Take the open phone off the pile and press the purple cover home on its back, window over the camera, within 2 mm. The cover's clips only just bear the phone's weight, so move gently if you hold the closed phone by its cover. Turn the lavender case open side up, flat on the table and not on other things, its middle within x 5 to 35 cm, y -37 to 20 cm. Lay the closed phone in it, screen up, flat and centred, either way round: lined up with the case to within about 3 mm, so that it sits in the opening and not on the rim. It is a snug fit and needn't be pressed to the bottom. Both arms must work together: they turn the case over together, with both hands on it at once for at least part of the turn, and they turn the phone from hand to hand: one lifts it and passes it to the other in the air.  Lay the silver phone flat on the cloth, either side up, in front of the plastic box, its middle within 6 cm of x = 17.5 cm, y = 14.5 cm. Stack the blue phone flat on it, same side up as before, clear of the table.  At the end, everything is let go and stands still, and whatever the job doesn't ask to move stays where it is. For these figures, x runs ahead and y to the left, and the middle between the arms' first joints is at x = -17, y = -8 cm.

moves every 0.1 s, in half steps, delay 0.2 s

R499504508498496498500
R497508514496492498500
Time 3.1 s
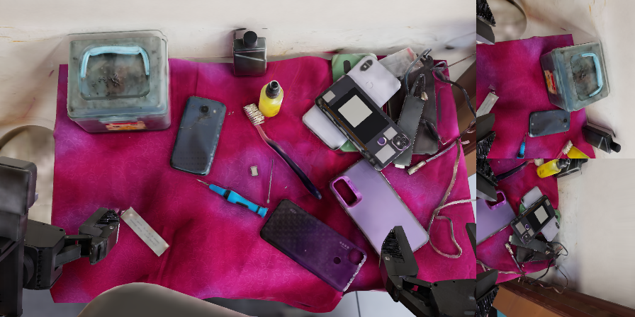C577 R562692274497556583600499504083e563624144 L446692282514582556597499477082e419641175

R493516535490482497500e577536544
R492524549486476495500e599550569
R491522567485470491500
R487528569483468491500
R492514549492480495500
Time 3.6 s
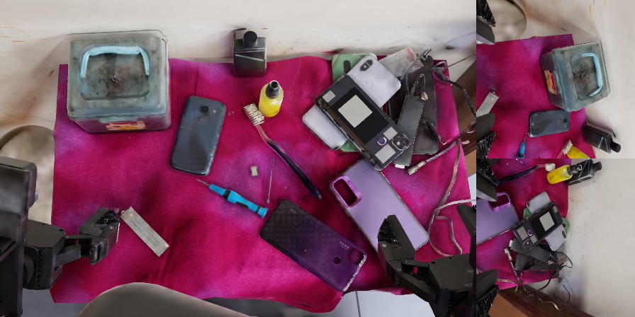C577 R559698282486565574598498520083e575631154 L446692282514582556597499477082e419641175

R491516547490482495500
R484534549482474495500
R496516548490480495500
R493518547490480495500
R485528545486476495500
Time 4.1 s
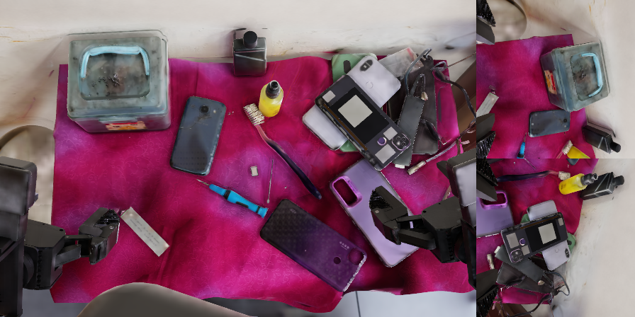C577 R557703293477574563592496538083e587640175 L446692282514582556597499477082e419641175

R495518546490480495500
R495516536490484495500
R492518529490484495500
R494514531492486497500
R498514524494488496500
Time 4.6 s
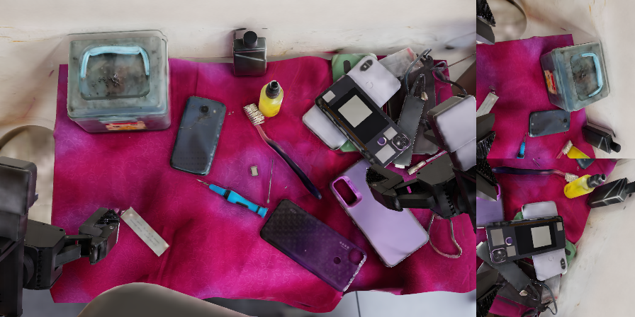C577 R555708302470581551584498553083e595641194 L446692282514582556597499477082e419641175

R499512518494490496500
R497508514496492498500
R499506514496494498500
R499508514496494498500
R499508514496494496500
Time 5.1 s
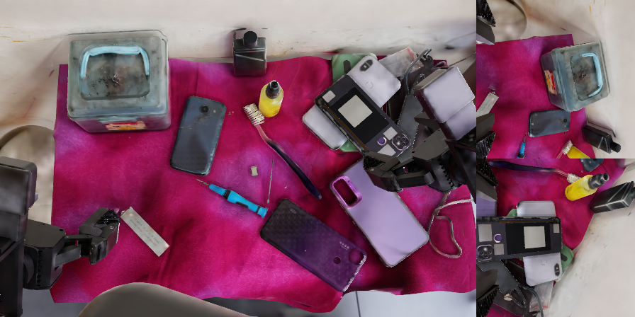C577 R554711307467584543579500561083e598640206 L446692282514582556597499477082e419641175

R501508512498494496500
R501504508
R502502504
hold
hold
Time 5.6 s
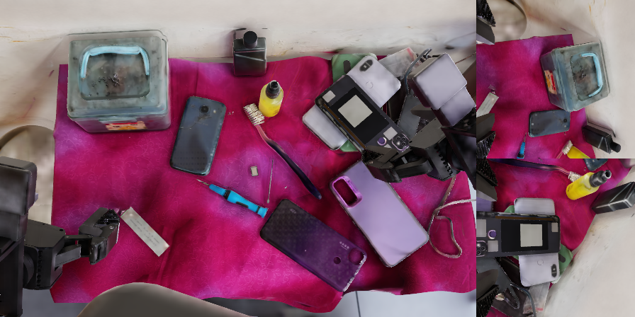C577 R554712309467585540577500564083e598640211 L446692282514582556597499477082e419641175

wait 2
R496510504
R493518509498500500500
R481536517496500498500
R476548526
R474552524498500498500
R479552520
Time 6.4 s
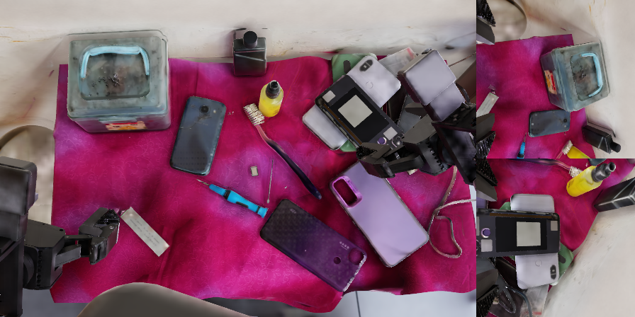C577 R551718313467586539576500564083e595641214 L446692282514582556597499477082e419641175

R485538515
R491526511
R496512506498500500474
R496504504498500500474
R496502502500500500477
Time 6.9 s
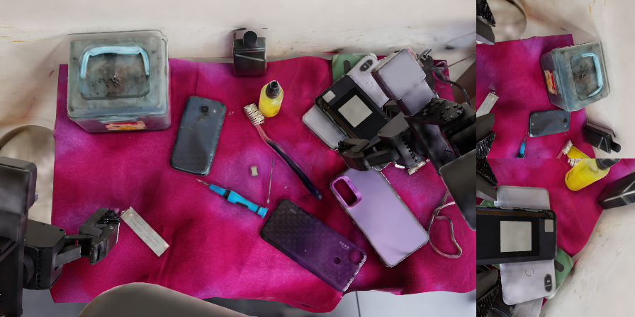C577 R548727316468587538577500564081e590643219 L446692282514582556597499477082e419641175

R498502498500500500488
R498498498500500500488
R498494496500500500488
R500476494
R500458494
R500448496
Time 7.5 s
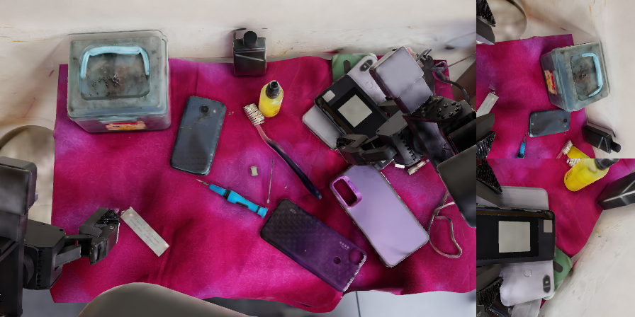C577 R548726315468587537576500565070e590643219 L446692282514582556597499477082e419641175

R498448494
R500464496
R498478500
R498492500
R498496500
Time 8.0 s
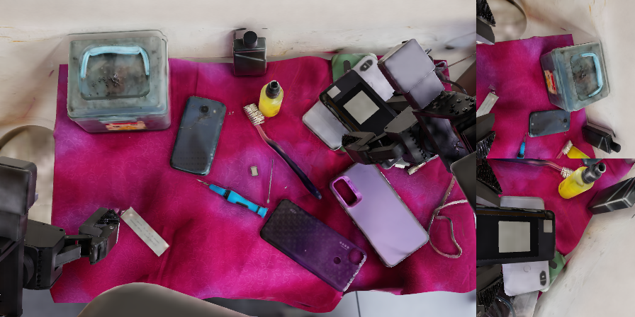C577 R548716314469587538576499565070e593642218 L446692282514582556597499477082e419641175

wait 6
R489500491
R479502484
R457504467
R445504458
R447504458
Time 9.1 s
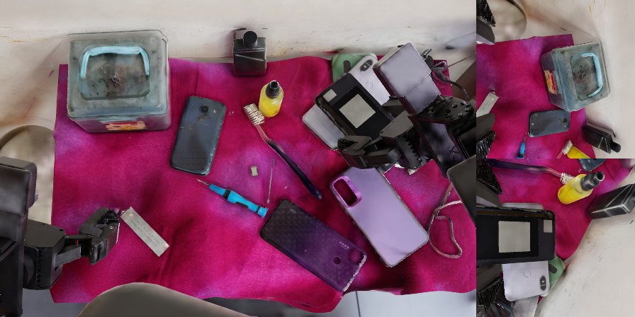C577 R544716311469587538577499564070e591643216 L446692282514582556597499477082e419641175

R447504460
R445506456502500502490
R434506449
R457506463
R455504467
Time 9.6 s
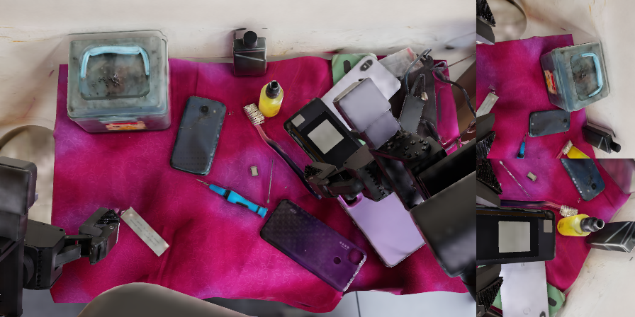C577 R531717300468586539577500564070e585647209 L446692282514582556597499477082e419641175

R451504461
R432506447
R455506463
R455504467
R451504461
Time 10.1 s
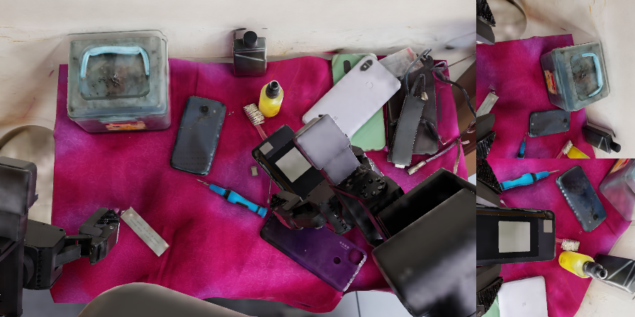C577 R520719291467586538577501564070e579650203 L446692282514582556597499477082e419641175

R432506447500496504490
R455506463
R457504465
R449502464
R430504447
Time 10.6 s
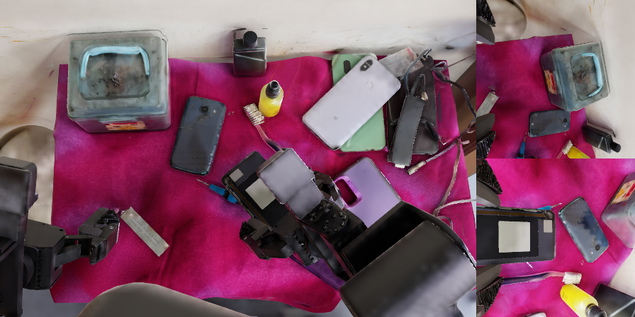C577 R510720283467586539576499565070e573652197 L446692282514582556597499477082e419641175

R453504463
R455508465
R453512461
R442514452e485500483
R457528463e495500490
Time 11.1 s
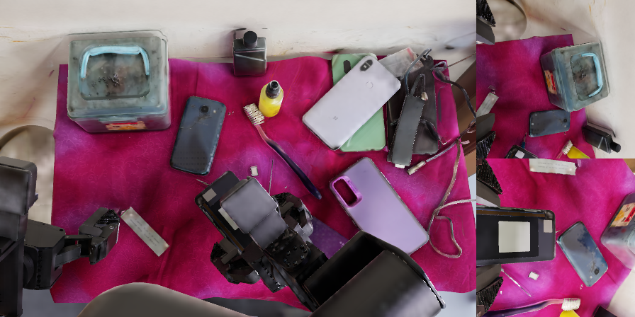C577 R497721273467586539576500565070e568652192 L446692282514582556597499477082e419641175

R470542478
R485546485
R489540489
R498524498502500500514
R498512500502500500514
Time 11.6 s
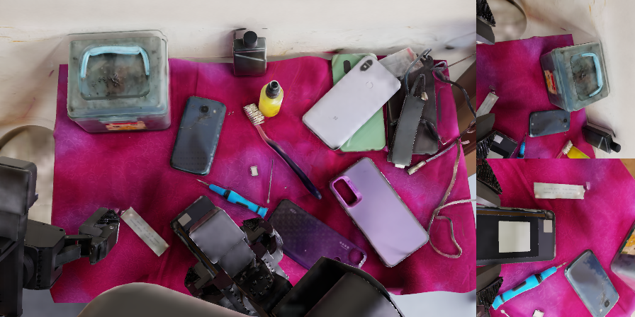C577 R491729268466586539576501565070e565653190 L446692282514582556597499477082e419641175

R498504498500500500512e509500507
R500506496500500500507e509500509
hold
R500502498
R504490494
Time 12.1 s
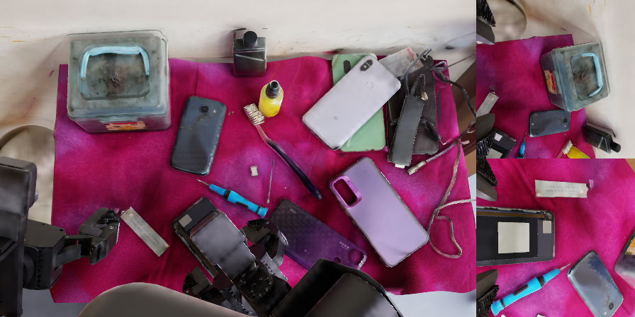C577 R491731268466585540576501565083e567652190 L446692282514582556597499477082e419641175

R509478487
R514460479
R522446474
R519452481e523492488
R513462487e520494495
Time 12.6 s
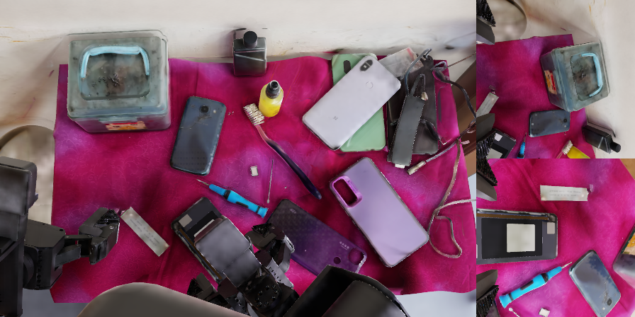C577 R493725265466585539576500565083e569652188 L446692282514582556597499477082e419641175

R510482495
R502492500
hold
hold
hold
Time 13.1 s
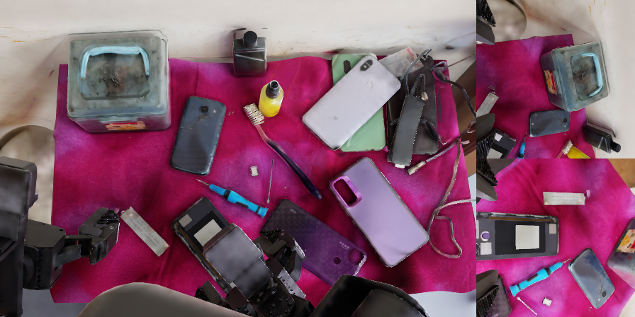C577 R495719263466585540576500565083e574650187 L446692282514582556597499477082e419641175

R514500499500498498500
R528498500498494498500
R552498504498490498500
R569494511500488498500
R567494511502490498500
R563490511502490498500
R567490507500488498500
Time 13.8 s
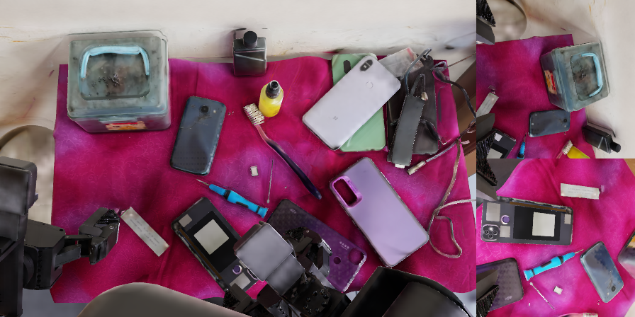C577 R506719262464586535571501570083e583647189 L446692282514582556597499477082e419641175

R575492513500488496500
R551494510500492498500
R543494509500494498500
R538494505500492500500
R543494509502494498500
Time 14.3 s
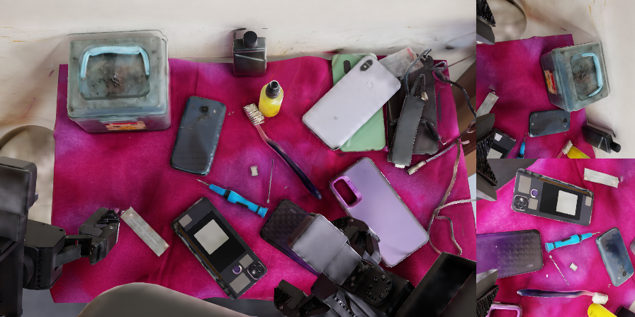C577 R521718263463588530564501577083e598639191 L446692282514582556597499477082e419641175

R532496506500494500500
R524496502
R524498504500496498500
R512500501
R510500501
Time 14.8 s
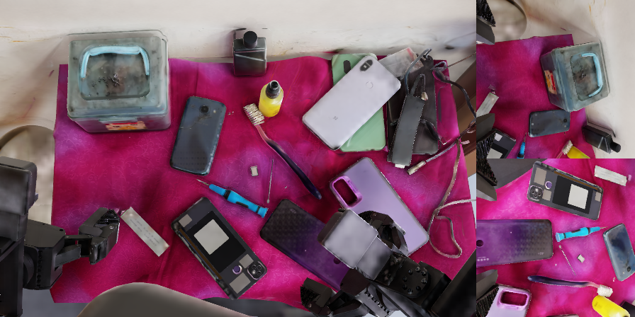C577 R529717264462588529560500580083e605633193 L446692282514582556597499477082e419641175

R512500501
R516500501500498500500
R516500501498496500500
R514500501
R508500503
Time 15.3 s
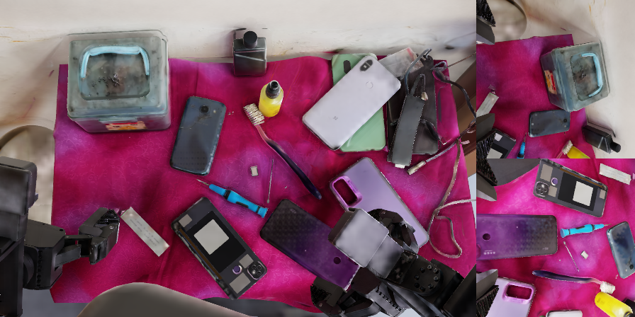C577 R532716264462588528559500581083e607631193 L446692282514582556597499477082e419641175

hold
hold
hold
R498510504
R492520507
R481538509
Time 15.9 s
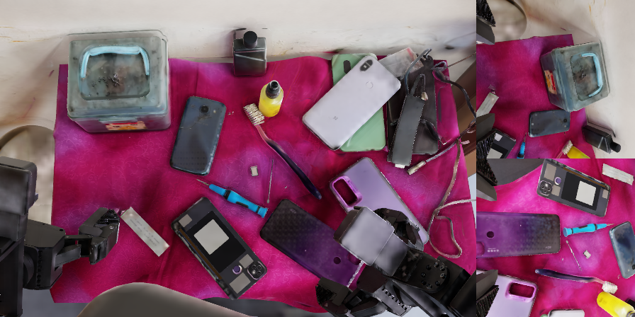C577 R533717265462588527559500581083e607631194 L446692282514582556597499477082e419641175

R473554512500498500500
R473558512
R475554512
R483540509
R488528505
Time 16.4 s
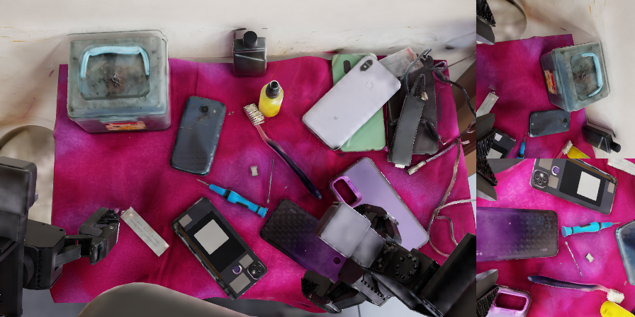C577 R529727268462588528558500581083e603636196 L446692282514582556597499477082e419641175

R494514504500498500477
R494506500500498500477
R496500502500498500480
R502500498500500500487
R502494498500500500487
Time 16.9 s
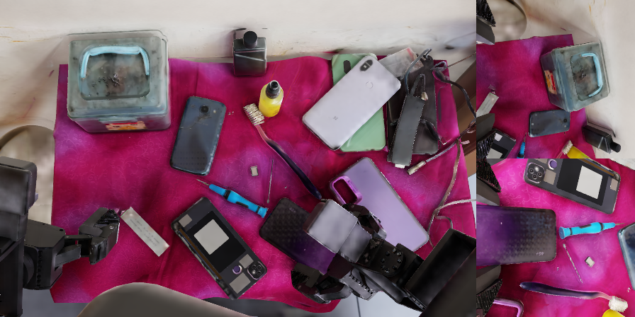C577 R526731269461588527557500582073e600638198 L446692282514582556597499477082e419641175

R500492498500500500487
R490478499502502500490
R484466495500504500490
R457462485500510502490
R441464482502516500490
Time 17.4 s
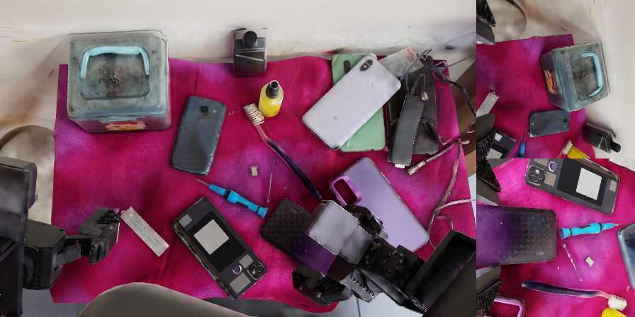C577 R525728268462588527558500581073e599639197 L446692282514582556597499477082e419641175

R442474476500512502490
R442480478500512502490
R446488480500516500490
R438488476498514502490
R454492479498510502490
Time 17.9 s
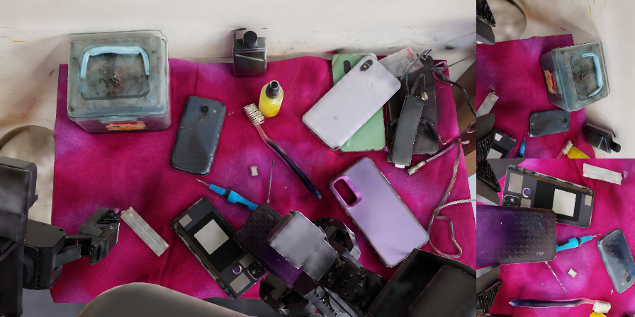C577 R514722264466588532567499574073e590644192 L446692282514582556597499477082e419641175

R471494488
R477496490500506500490
R477496492502506498490
R473494486500504500490
R481496489500504500490
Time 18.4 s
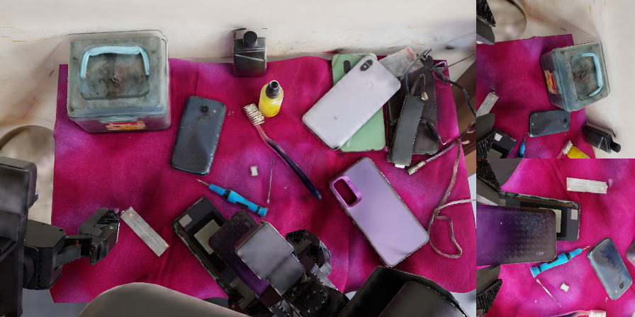C577 R505721261468588535573500568073e579648187 L446692282514582556597499477082e419641175

R481496493
R483496491500504502490
R485496493
R488498495500504500490
R488496499
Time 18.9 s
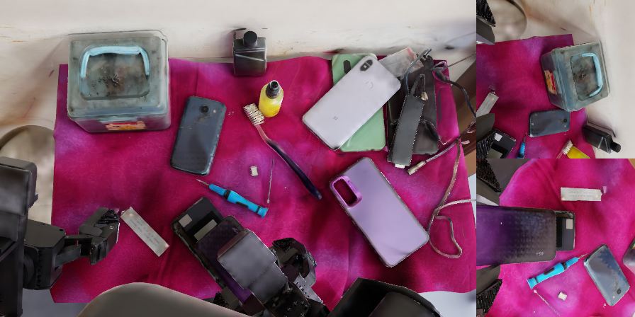C577 R501720258469588536575500566073e574649185 L446692282514582556597499477082e419641175

R492500495
R498500496
hold
hold
R492504507
